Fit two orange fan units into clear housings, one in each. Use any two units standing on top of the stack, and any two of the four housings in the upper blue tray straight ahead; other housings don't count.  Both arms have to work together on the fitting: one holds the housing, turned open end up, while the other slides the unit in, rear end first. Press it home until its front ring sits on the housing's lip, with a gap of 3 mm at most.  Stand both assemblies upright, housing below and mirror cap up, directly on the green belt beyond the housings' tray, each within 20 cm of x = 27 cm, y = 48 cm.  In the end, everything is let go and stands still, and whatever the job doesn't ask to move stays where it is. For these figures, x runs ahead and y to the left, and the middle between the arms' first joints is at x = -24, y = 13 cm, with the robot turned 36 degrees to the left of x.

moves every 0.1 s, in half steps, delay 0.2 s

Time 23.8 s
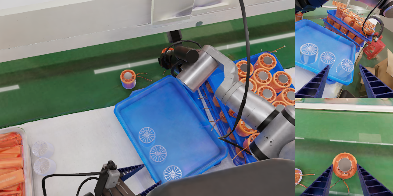C568 R520701375476571566594501533054e574629280 L506674264576535555565465432069e404619191

R500510502 L516536476519518532500
R500506502 L509524483509512518500
R500506500498500498515 L497520491504504511500
R502504498498500498515 L495514493
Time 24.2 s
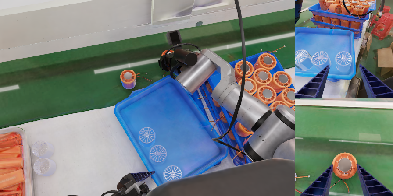C568 R521705376476571566594501533054e570629280 L512679259574545550557497418069e407624191

R503504496498500500512 L493514495
R502502498 L492514497
R504500501 L492514497
L492514497
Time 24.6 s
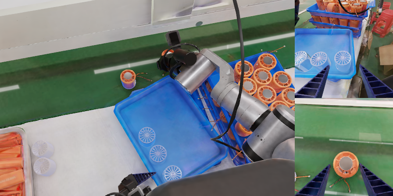C568 R520705376476572565594501533068e570629280 L512680259574545551556500417069e408625191

L492514497
L492514497
L494510497
L496506497
L498504498
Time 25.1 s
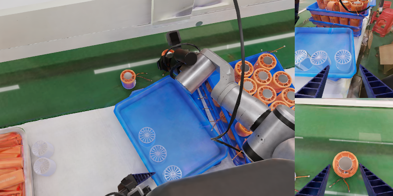C568 R521705376477572565594501533068e570629280 L512681259573546550557500418069e408625191

L498504498
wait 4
R501490494
R502480490
R504454476
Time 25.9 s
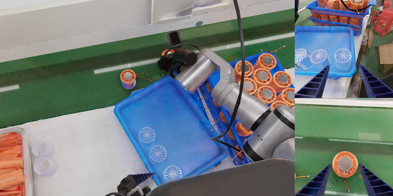C568 R521705376477572565594501533068e571629280 L512681258573547550557500418069e408625191

R507432463
R508416443504498501500
R509412426504496503500
R514414411506494503500
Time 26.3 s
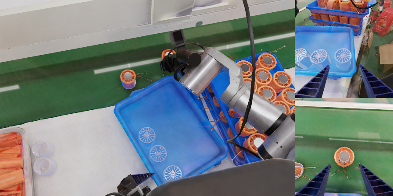C568 R523695369478573565595500532068e581631277 L512681258573547550557500418069e408625191

R517416403506496503500
R522422400506494503500
R528422408506494503500e565500453
R555432430504490503500e575484452
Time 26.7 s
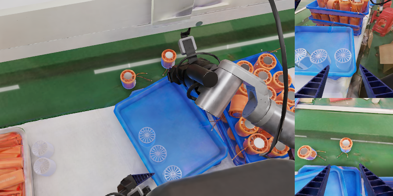C568 R528679350475571566594500535068e598631270 L512681258573547550557500418069e408625191

R573438452502488502500
R603448482502486500500
R612456497500482500500
R630470513498484498500
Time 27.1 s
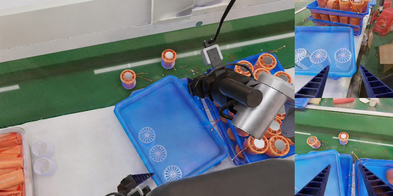C568 R541666337469570565590501543068e615625260 L512681258573547550557500418069e408625191

R632478521498482498500
R625490526498484498500
R613498526498486498500e526440470
R580500520498492498500e511476484
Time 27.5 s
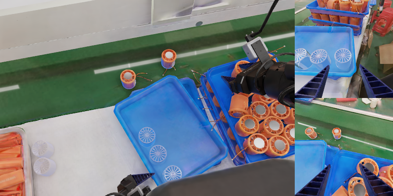C568 R561661337460571558583501556068e632605250 L512681258573547550557500418069e408625191

R554498518500498498500
R523498508
R511500506
R501498504
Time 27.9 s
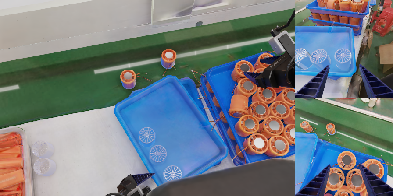C568 R578660341456572554578500563068e636597246 L512681258573547550557500418069e408625191

R502498502
hold
hold
R499498504
R499498504
R500498502
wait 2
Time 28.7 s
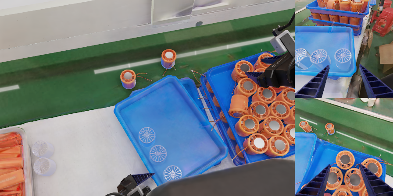C568 R579660341457572554578500563068e636597246 L512681258573547550557500418069e408625191

R499506506 L506506503
R499514508 L509510508
R494530513 L521520518500496500500
R489540516 L530530526500492500500
R487538516 L534534526500492500500
R489532516 L532536526498492502500
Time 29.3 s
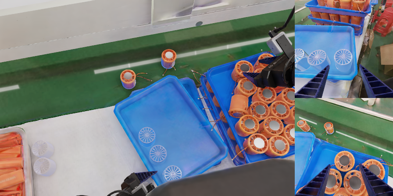C568 R578665343457572554578500562068e635600247 L515685261572547552559500419069e411629191

R494520513 L527528521
R495510507 L521516518
R497502506 L510510512
L507504507
